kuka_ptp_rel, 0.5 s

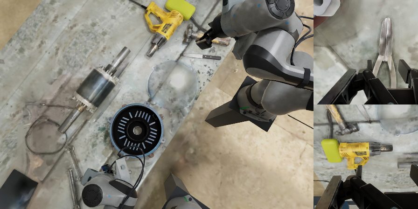R joints 1 -58 4 -160 0 125 7, 352 -306 350, 39 -3 -92, 4 100 -1, 78. L joints 32 -8 -29 -165 -10 158 -42, 344 363 50, -1 0 -100, -81 58 1, 48. Camera 279 108 1130, 9 -13 -99, -82 -57 0

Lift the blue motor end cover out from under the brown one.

R: PTP_REL {A1 1.61, A2 3.60, A3 4.26, A4 0.70, A5 2.15, A6 0.50, A7 4.62}
R: GRIP(72.6)
L: PTP_REL {A1 -3.74, A2 -10.98, A3 4.32, A4 2.56, A5 0.08, A6 -13.52, A7 1.98}
L: GRIP(48.5)
